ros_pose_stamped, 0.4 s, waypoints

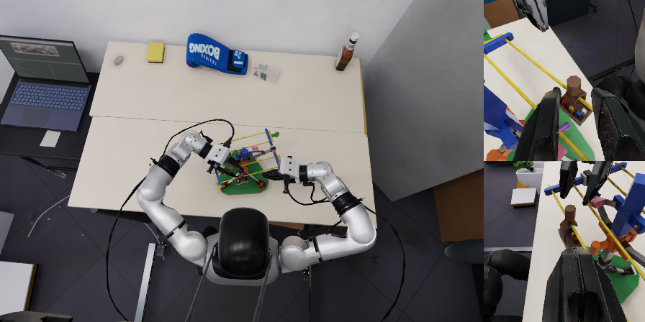R 237 -57 253, 2 91 -42, 100 -2 0, 0. L 246 35 244, -37 -81 -46, -90 44 -5, 24. Camera -13 14 1079, 33 1 -94, 6 -100 1
right_pose: {position: {x: 0.2370, y: -0.0573, z: 0.2527}, orientation: {x: -0.602, y: -0.589, z: -0.384, w: 0.378}}
right_gripper: {position: 0.0000}
left_pose: {position: {x: 0.2462, y: 0.0354, z: 0.2436}, orientation: {x: 0.441, y: -0.732, z: 0.294, w: 0.428}}
left_gripper: {position: 0.0240}

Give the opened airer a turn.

right_pose: {position: {x: 0.2373, y: -0.0573, z: 0.2536}, orientation: {x: -0.601, y: -0.592, z: -0.383, w: 0.377}}
left_pose: {position: {x: 0.2519, y: 0.0465, z: 0.2529}, orientation: {x: 0.438, y: -0.732, z: 0.294, w: 0.431}}
left_gripper: {position: 0.0244}
